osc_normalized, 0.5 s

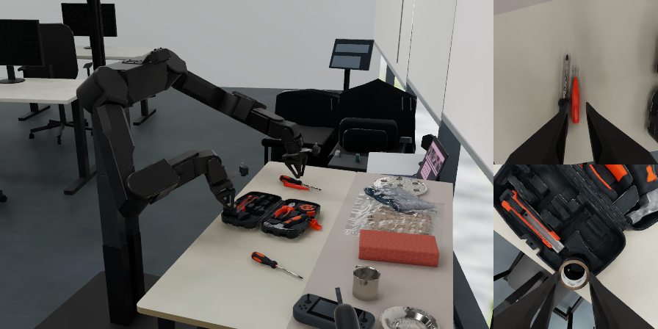R 362 -60 66, 26 22 -94, 62 -78 -1, 46. L 509 300 61, 25 -4 -97, -17 -99 0, 27. Camera 998 -1598 813, -33 88 -34, 94 35 0

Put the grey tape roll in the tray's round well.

[0.000, 0.007, 0.004, -0.002, 0.005, 0.002, 0.37, 0.000, 0.000, 0.000, 0.000, 0.000, 0.000, 0.45]
